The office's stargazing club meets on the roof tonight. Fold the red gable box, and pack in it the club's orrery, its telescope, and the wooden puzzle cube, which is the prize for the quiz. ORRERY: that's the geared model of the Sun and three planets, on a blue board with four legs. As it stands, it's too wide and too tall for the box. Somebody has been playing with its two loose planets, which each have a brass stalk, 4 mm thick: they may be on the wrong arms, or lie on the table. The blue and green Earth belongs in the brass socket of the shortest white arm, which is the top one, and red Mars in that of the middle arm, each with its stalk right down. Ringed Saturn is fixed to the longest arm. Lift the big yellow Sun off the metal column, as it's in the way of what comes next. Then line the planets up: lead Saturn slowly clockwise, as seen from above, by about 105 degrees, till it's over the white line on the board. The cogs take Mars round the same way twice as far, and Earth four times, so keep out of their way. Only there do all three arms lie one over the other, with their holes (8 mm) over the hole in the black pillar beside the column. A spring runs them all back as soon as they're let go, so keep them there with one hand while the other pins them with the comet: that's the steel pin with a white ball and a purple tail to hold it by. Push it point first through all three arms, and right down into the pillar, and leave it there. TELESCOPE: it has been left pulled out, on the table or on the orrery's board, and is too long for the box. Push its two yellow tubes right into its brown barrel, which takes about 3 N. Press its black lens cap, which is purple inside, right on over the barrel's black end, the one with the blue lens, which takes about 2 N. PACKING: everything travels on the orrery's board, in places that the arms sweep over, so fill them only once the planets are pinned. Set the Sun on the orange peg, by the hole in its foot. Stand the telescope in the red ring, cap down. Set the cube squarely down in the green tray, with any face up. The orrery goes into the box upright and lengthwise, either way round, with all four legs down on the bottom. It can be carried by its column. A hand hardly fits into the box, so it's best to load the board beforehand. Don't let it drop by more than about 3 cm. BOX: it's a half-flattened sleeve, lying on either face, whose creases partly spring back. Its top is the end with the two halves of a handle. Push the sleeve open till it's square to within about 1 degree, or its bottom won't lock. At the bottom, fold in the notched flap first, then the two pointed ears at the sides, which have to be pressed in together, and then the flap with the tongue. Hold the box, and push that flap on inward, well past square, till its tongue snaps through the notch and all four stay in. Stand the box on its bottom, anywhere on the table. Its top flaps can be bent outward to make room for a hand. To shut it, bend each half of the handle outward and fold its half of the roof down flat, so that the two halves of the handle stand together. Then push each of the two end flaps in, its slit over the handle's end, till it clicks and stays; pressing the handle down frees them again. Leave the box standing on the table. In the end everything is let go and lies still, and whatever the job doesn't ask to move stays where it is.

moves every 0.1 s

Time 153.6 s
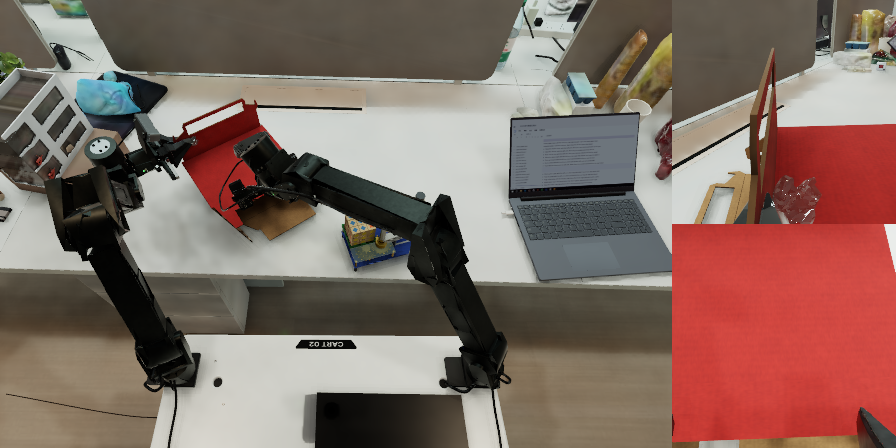C559 R458684392462571559583499555090 L418679419581501559559504419003

R497499498
R498499499
hold
hold
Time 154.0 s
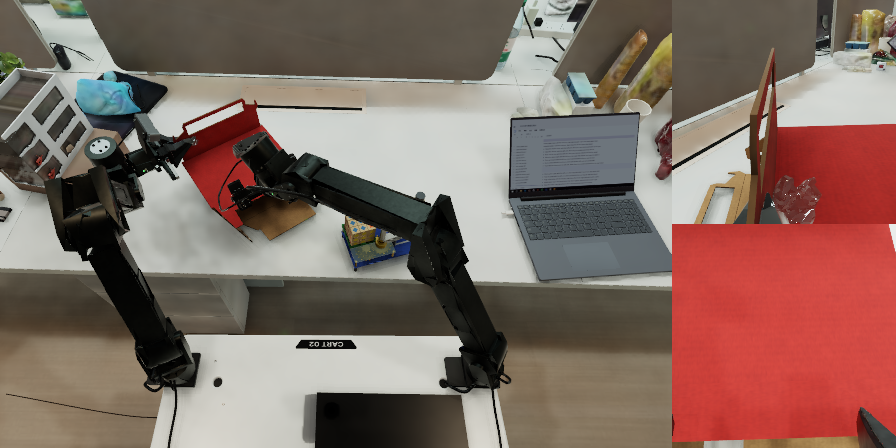C559 R457684392461571558583500556090 L418679419581501559559505419003

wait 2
R504500494501501501500
R508501488503501502500
R514499479505503503500
R518495474508505504500
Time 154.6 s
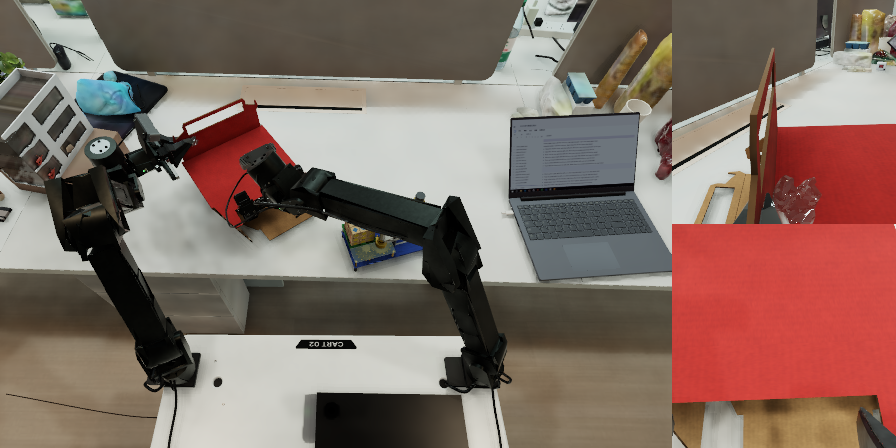C559 R461687385461569561584500554090 L418679419581501559559505419003

R515494480507505504500
R515503483508505505500
R520513483509506505500
R514510488507505504500
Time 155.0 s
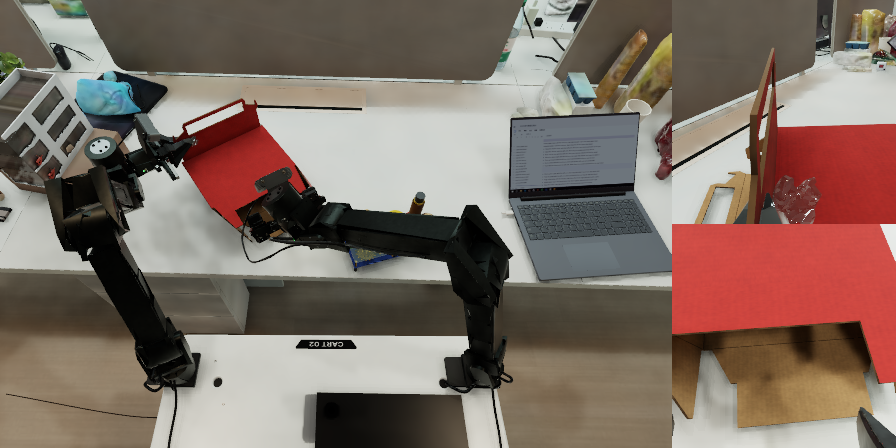C559 R468691377461562568587499550090 L418679419581501559559505419003

R507513499506504505500
R506522507506504505500
R507530508506504503500
R506532509506504502500
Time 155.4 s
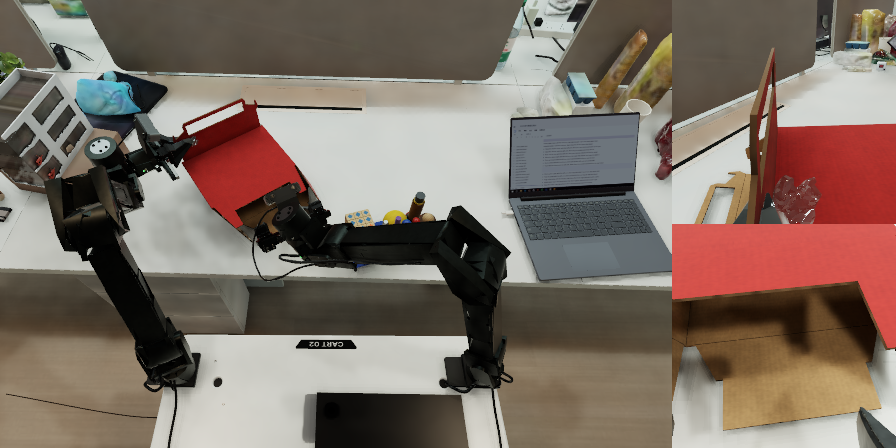C559 R470700377461556573588501547090 L418679419581501559559505419003

R505533510506504503500
R506534510506504503500
R504530510505503502500 L501500499
R501525510505503502500
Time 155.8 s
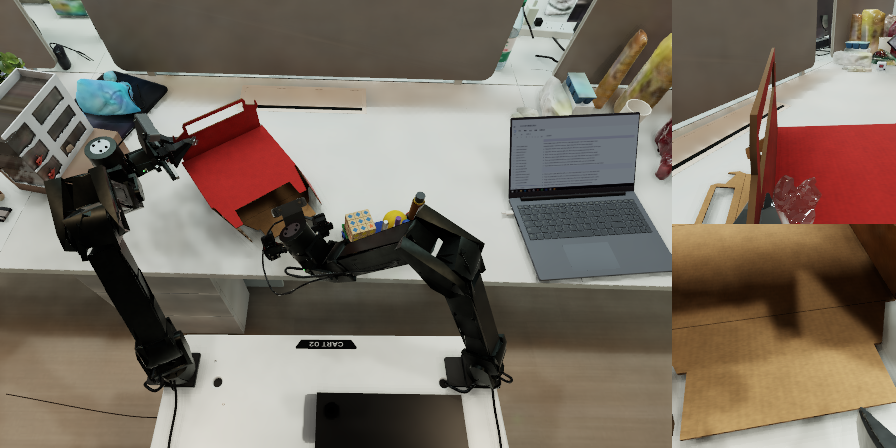C559 R471713380462551577590502544090 L418679419581501559559505419003

R499519510503502501500 L501499499
R498518509 L501499499
R497514510 L501498499
R497513508 L501498499
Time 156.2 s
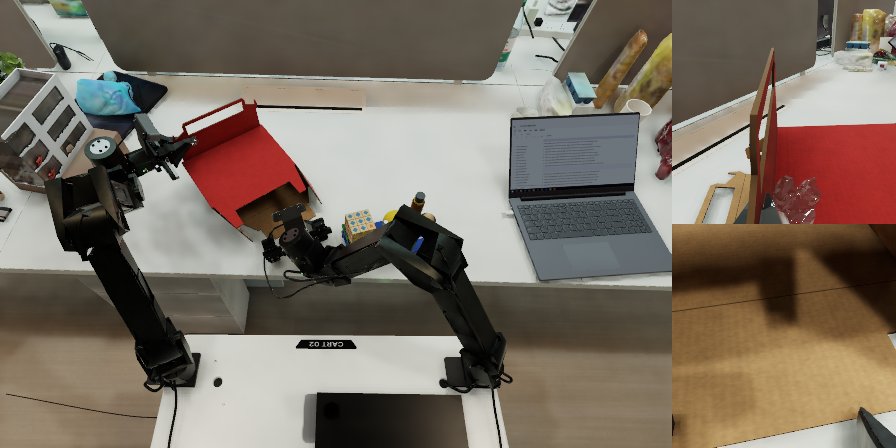C559 R470720383464550579591500541090 L417679419581501559559505420003

R496504506 L502498499
R496504501 L503498498
R499505498 L502497499
R498505496 L502497500
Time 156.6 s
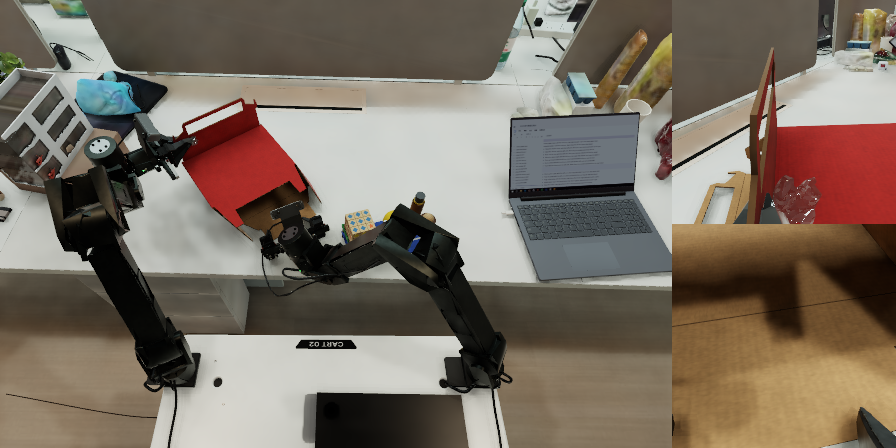C559 R469720385462548579591502542090 L418679419581501559559505419003

R494505492 L503496501499501500498
R491505489 L502495502
R490505487499501498500 L501495502
R491505489 L499494503
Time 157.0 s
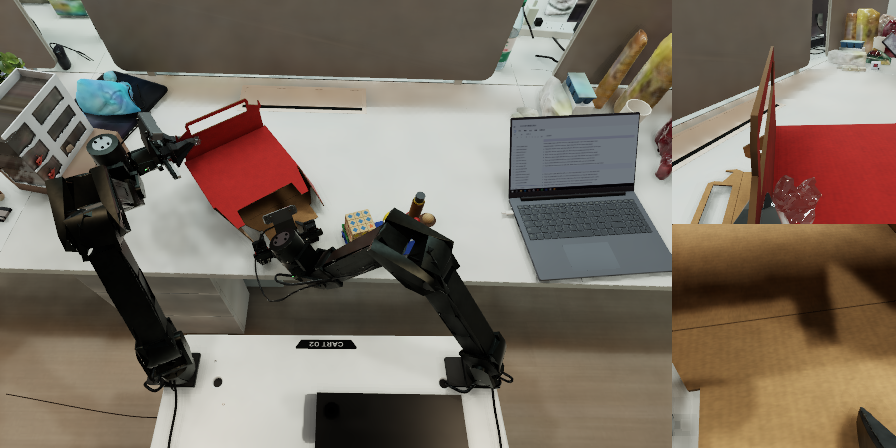C559 R464720381462548579591502542090 L419679419582502557557503418003

R496506493 L498494503
R498505495 L498494503
R498505495 L498494503
R496505493 L498494503
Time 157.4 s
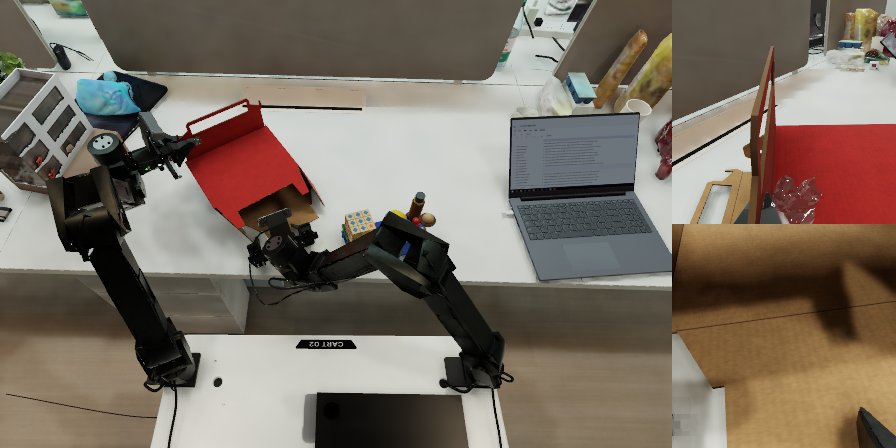C559 R462720379463548580591501542090 L420679419582502557556503418003

R498505494 L497495504
R498505495 L496495504501497500498
R497505494 L496495504501497500498
R496505493 L496496503
